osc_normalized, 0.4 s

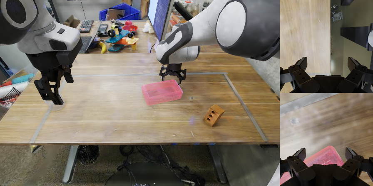R 659 -164 36, -1 0 -100, -29 -96 0, 85. L 326 252 309, 0 2 -100, -100 3 0, 85. Camera 7 25 633, 69 0 -73, -1 -100 -1

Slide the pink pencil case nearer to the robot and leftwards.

[-0.161, 0.137, -0.018, 0.000, 0.000, 0.000, -1.00, 0.000, 0.000, 0.000, 0.000, 0.000, 0.000, -1.00]
